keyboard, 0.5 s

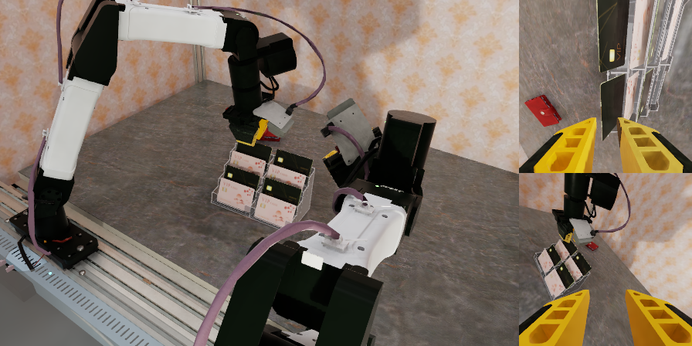R 145 375 614, -16 21 97, 84 -48 24, 40. L -11 485 839, 11 99 13, -50 17 -85, 23. Camera 617, 0 57 82, 100 0 0

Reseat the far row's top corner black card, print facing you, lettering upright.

R> x1 L> f1
